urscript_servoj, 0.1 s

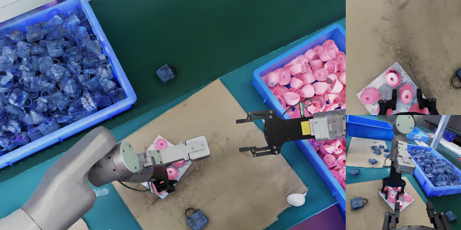R joints 72 89 -119 -106 45 -43 25, 318 -213 180, 39 89 -24, 91 -32 28, 49. L joints -71 24 99 -90 -36 41 -39, 346 -52 27, -7 -41 -91, -98 18 -1, 37. Camera 169 26 1011, 29 -14 -95, -45 -89 0
servoj([1.2617, 1.5481, -2.0757, -1.8427, 0.7875, -0.7532, 0.4340]) # right
rq_move(76) # right
servoj([-1.2400, 0.4180, 1.7233, -1.5773, -0.6225, 0.7127, -0.6791]) # left
rq_move(119) # left

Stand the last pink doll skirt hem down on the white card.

servoj([-1.2703, 0.4324, 1.7066, -1.6104, -0.6376, 0.7425, -0.6963]) # left
